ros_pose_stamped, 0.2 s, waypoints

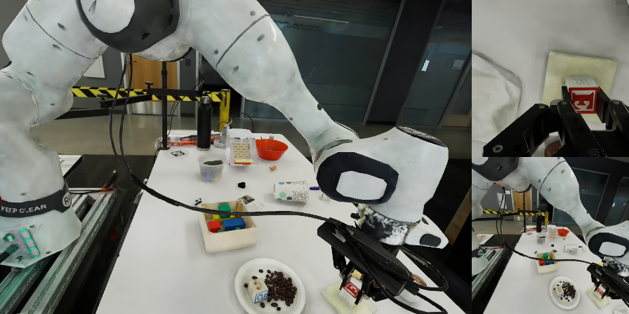R 678 -229 36, -1 0 -100, -43 90 0, 29. Camera 351 -505 463, 18 90 -40, 98 -16 9
pose: {position: {x: 0.6780, y: -0.2290, z: 0.0364}, orientation: {x: 0.220, y: -0.975, z: -0.002, w: 0.005}}
gripper: {position: 0.0293}

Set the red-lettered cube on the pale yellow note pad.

pose: {position: {x: 0.6780, y: -0.2290, z: 0.0364}, orientation: {x: 0.220, y: -0.975, z: -0.003, w: 0.004}}
gripper: {position: 0.0065}
